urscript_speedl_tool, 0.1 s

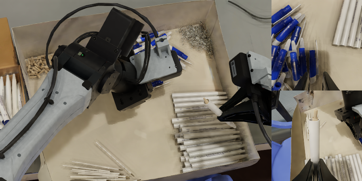R 139 683 170, -83 53 -18, -4 25 97, 8. L 17 828 264, 46 88 14, 32 -2 -95, 19. Camera 856, 0 96 29, 100 0 0

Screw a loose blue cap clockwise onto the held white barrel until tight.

speedl(in_tool([0.000, 0.000, 0.000, 0.00, 0.00, 0.00]), a=5) # right
rq_move(255) # right
speedl(in_tool([-0.001, 0.001, 0.005, 0.00, 0.00, 0.00]), a=5) # left
rq_move(205) # left
